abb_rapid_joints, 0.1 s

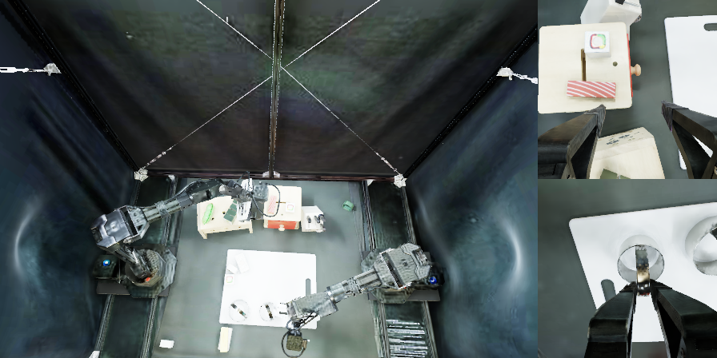R joints 21 14 10 0 67 -63, -137 -94 88, 1 -3 -100, 10 99 -3, 11. L joints 34 2 10 -31 49 51, 193 33 204, -5 -63 -78, -100 7 1, 53. Camera -210 16 1240, 46 -1 -89, 2 -100 2
T_ROB_R: MoveAbsJ [20.6,13.6,9.7,-0.3,67.4,-62.7], vmax, fine, tool0;
T_ROB_R: g_MoveTo 11.4;
T_ROB_L: MoveAbsJ [33.7,1.9,9.5,-30.6,48.6,51.0], vmax, fine, tool0;
T_ROB_L: g_MoveTo 53.4;

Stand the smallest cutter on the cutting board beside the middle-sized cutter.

T_ROB_R: MoveAbsJ [21.3,14.1,10.1,-0.3,64.9,-62.0], vmax, fine, tool0;
T_ROB_R: g_MoveTo 0.0;
T_ROB_L: g_MoveTo 54.0;
